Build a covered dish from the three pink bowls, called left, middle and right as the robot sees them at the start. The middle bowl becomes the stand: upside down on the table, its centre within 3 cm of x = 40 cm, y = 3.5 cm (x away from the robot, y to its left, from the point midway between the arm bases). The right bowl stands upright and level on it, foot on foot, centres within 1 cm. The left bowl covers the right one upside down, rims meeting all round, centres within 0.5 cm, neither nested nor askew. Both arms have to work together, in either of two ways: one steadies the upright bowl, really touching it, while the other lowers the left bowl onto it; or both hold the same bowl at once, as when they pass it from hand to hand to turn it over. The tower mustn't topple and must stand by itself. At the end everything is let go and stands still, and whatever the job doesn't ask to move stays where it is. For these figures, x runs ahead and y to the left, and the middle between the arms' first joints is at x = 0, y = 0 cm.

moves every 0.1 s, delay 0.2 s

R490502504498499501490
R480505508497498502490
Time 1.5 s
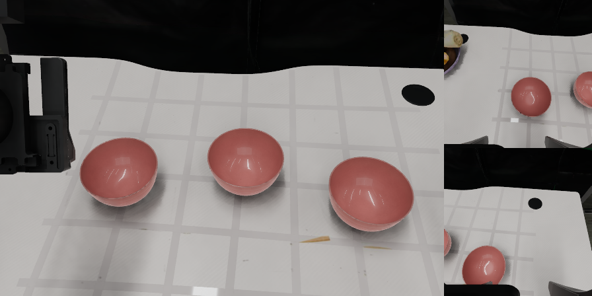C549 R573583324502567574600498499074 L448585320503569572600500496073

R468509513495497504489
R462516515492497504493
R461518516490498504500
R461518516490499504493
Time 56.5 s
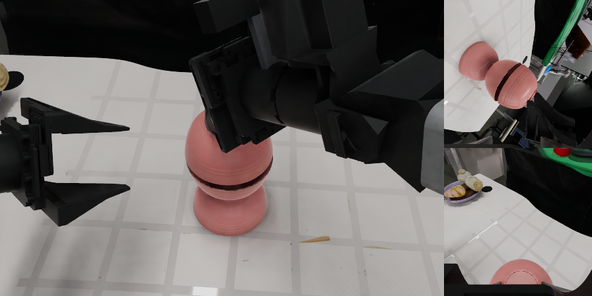C549 R499588337449549571581500558049 L473584318574541553506418557062

R501495499
R501496499
R500497499
hold
hold
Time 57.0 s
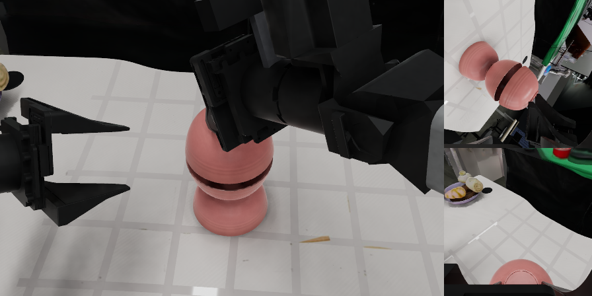C549 R499587337449548572581499558049 L473584318574541553506418557062

hold
R500503500
R500505500
R500507500
R500508500
R500507501
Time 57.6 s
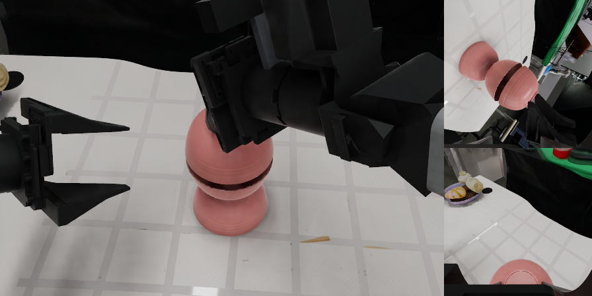C549 R499587337449548572581499558049 L473584318574541553506418557062

R500507500
R500505501
R500505501
R500504501
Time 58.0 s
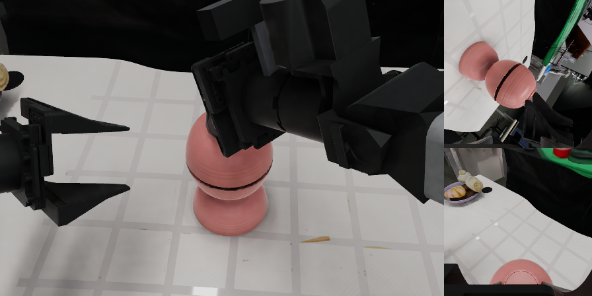C549 R499589337449547572581499558049 L473584318574541553506418557062

R500504501
R500504501
R500503501
R500503501
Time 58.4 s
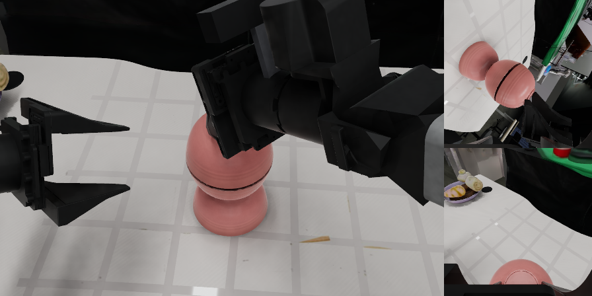C549 R499589337449547572581499558049 L473584318574541553506418557062

R500503501
R500503501
R500503500
R500503500
R500503500
R500503500
R500502500
R500502500
R500502501
hold
R500502500
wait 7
R500502500
hold
hold
R500499501501500500521
R499499501501500501521
R499498501501500501516
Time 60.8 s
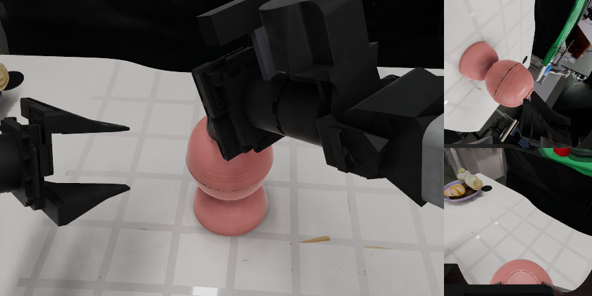C549 R499590337449548572581499558051 L473584318574541553506418557062

R500498500
R499493502501500501500
R498487503502500502500
R496479506504500503500
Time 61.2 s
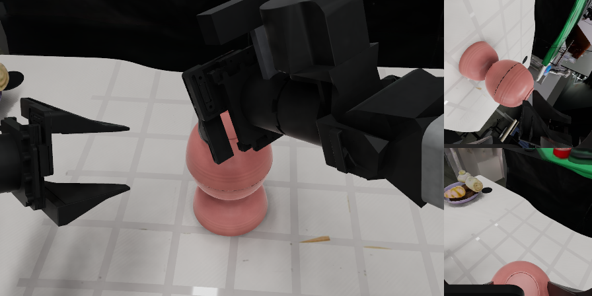C549 R499590337449547572581499558070 L473584318574541553506418557062

R494470508506500505500
R499454501506500505500
R505440493505500504500
R514445480505500504500
R519447474508500506500
R521457472508500506500
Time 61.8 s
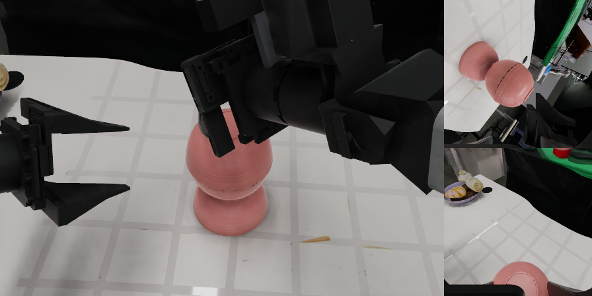C549 R499587337449548571581499558070 L473584318574541553506418557062

R518476475504500503500
R515491479
R513496482
R513493482
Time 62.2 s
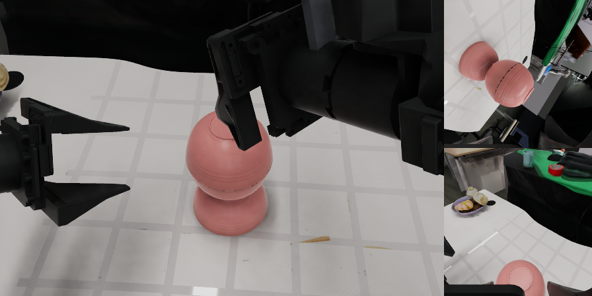C549 R505574329447540575581499558070 L473584318574541553506418557062

R511488484
R510486486
R508488489
R508491489
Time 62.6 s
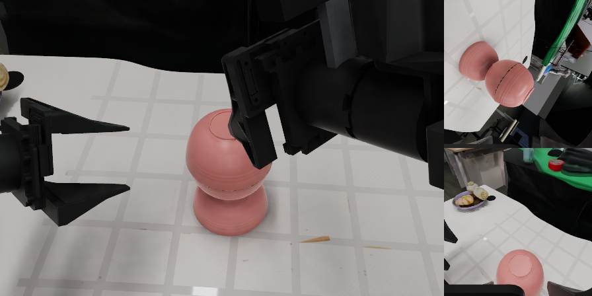C549 R508575325447542574581499558070 L473584318574541553506418557062

R508492489
R509491488
R508490489
R506490491
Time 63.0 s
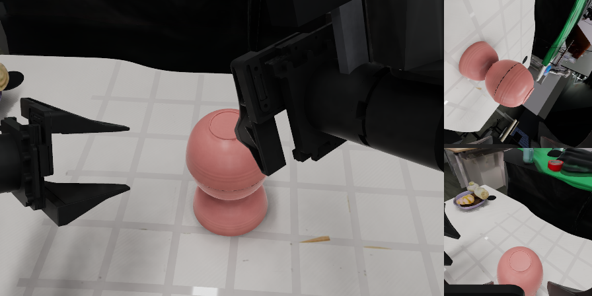C549 R509574323447542574581499558070 L473584318574541553506418557062

R505491493
R504492494
R504492494
R504492495
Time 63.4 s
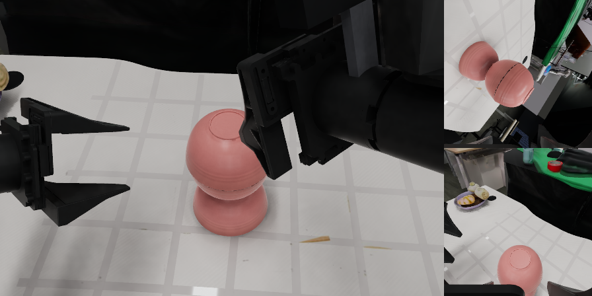C549 R510574322447541574581499558070 L473584318574541553506418557062

R503492495
R503492496
R502495497
hold
hold
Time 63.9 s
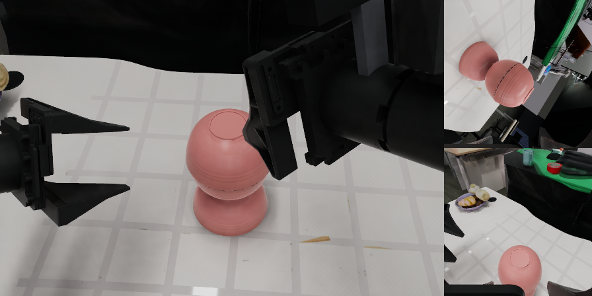C549 R511572321447540575581499558070 L473584318574541553506418557062

hold
hold
hold
hold
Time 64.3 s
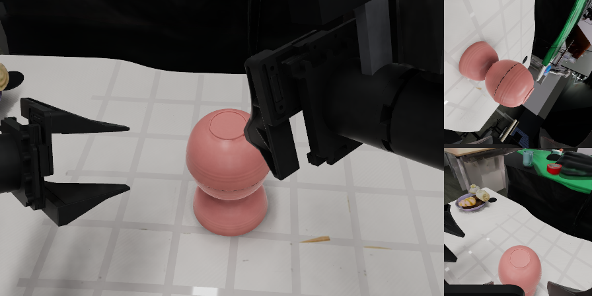C549 R511572320447540575581499558070 L473584318574541553506418557062

hold
hold
hold
hold
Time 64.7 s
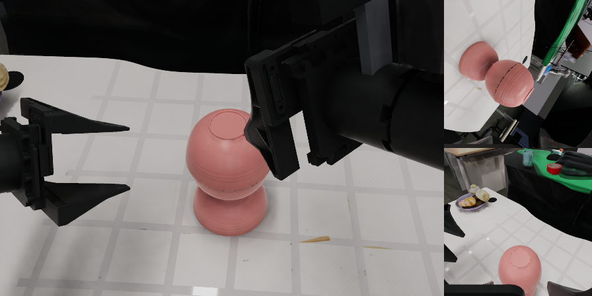C549 R511572320447540575581499558070 L473584318574541553506418557062

hold
hold
hold
hold
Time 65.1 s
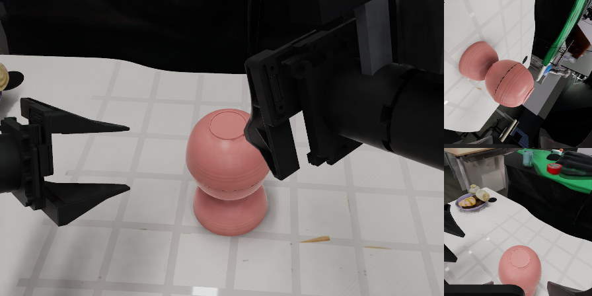C549 R511572320447540575581499558070 L473584318574541553506418557062

done
